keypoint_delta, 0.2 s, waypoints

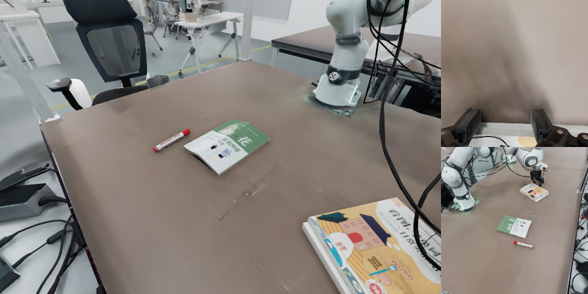R 396 422 97, 0 100 0, -96 0 -29, 64. Camera 431, 0 64 77, 100 0 0

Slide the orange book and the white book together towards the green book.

R504494529494499505507500496
